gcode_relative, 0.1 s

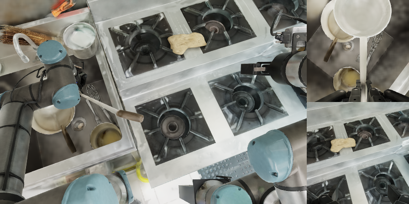R 376 -323 772, 50 1 -86, 1 -100 0, 88. L 435 290 476, 1 4 -100, 83 -56 -2, 11. Camera 75 -3 1318, 35 -2 -94, -3 -100 1

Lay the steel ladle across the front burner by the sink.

T2 G91 G1 X-7.2 Y-35.0 Z17.3 A0.7 B-2.3 C-0.1 S0.0
